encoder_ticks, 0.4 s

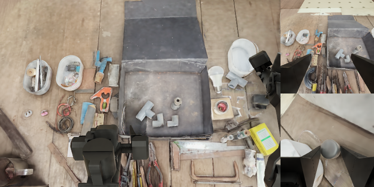R joints -13 150 126 -26 6 44, 630 -358 30, 61 -26 -75, -73 -56 -39, 39. L joints 1 71 73 -44 -1 0, 357 197 278, 75 3 -66, 2 -100 -1, 86. Camera 272 95 895, 29 5 -96, 1 -100 -5
1895,3749,3481,1756,2121,2553,39,2056,2858,2880,1552,2040,2050,86

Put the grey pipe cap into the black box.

1905,3624,3363,1800,2125,2555,0,2056,2858,2880,1552,2040,2050,86
